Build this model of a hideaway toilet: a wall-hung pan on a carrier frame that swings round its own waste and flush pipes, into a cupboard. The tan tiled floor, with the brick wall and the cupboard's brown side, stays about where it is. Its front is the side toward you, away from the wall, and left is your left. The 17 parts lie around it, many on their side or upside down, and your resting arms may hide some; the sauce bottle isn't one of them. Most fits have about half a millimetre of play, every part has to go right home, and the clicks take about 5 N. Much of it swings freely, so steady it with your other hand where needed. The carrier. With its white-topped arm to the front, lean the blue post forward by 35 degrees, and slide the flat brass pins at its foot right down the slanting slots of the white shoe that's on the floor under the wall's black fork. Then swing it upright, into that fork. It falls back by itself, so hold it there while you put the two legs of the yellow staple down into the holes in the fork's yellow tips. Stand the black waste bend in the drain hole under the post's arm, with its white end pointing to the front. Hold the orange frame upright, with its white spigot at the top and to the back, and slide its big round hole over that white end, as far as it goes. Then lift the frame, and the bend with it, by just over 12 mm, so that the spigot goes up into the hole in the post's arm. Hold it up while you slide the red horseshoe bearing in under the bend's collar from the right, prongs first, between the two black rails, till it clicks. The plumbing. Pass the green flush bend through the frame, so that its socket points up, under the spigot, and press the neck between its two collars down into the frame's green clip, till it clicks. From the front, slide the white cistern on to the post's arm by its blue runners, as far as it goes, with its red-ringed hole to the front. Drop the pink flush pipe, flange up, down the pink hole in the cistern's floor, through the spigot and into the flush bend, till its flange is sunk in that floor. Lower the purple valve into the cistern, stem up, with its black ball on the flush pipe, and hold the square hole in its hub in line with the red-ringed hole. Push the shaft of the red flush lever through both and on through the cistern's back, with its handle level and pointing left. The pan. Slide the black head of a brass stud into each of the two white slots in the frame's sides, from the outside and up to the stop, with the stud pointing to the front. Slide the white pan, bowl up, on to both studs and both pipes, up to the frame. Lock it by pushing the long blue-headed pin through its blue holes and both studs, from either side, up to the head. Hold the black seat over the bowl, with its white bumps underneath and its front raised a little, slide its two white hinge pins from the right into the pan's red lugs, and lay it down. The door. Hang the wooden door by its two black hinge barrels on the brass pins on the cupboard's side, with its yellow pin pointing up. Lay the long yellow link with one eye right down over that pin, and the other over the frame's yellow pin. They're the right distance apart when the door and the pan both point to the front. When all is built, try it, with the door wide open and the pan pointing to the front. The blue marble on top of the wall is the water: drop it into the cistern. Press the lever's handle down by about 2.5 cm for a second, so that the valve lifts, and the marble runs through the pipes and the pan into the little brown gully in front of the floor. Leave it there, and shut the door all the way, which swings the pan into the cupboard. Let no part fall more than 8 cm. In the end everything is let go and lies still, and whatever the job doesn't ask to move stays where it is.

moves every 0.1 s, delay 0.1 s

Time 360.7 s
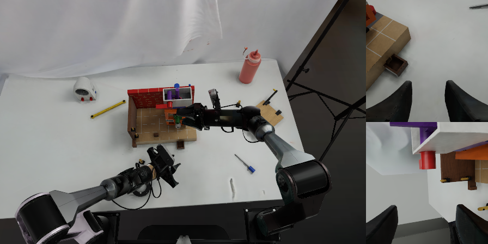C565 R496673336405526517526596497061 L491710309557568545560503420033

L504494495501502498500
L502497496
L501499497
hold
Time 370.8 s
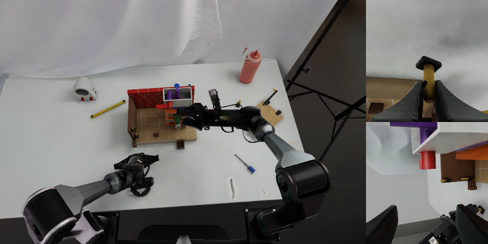C565 R496673336405526517526596497061 L453722316490587549402500479010

hold
R494491495501498502500
R489482490502496503500
R482467482504494506500
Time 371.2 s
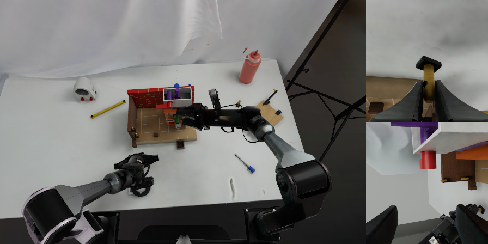C565 R496672336405526517526597497061 L453721316490586549402500479010

R477456476505492508500
R482461481497494506500
R488470488489496503500
R498488500482501499500
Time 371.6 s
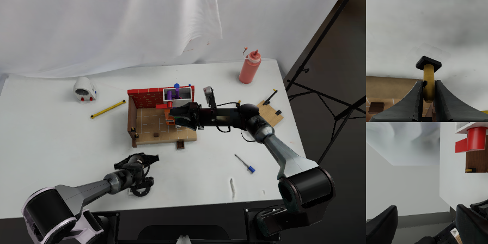C565 R490660331402519511519598499061 L453721316490586549402500479010

R504501507479503496500
R508508511478505494500
R511511515478507494500
R512515517477508494500
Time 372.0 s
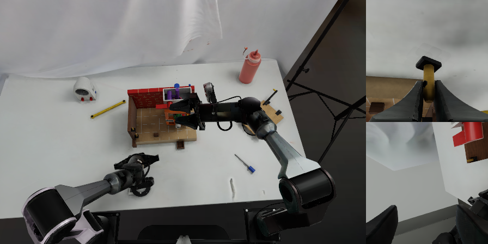C565 R491658332404525510522595477061 L453721316490586549402500479010

R512517517477509493500
R512516518478509493500
R513516519479510493500
R515516520479512494467
